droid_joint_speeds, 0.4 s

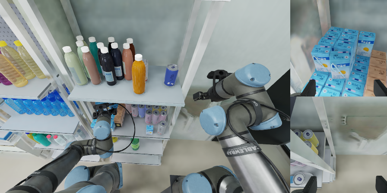R joints -72 -54 -112 -79 84 15, 371 -334 413, 47 1 -88, 2 -100 0, 88. L joints -79 -70 -157 14 97 -4, 411 259 212, 80 27 -53, 32 -95 0, 87. Camera -72 -26 892, 68 2 -73, 5 -100 2

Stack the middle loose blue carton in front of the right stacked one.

done
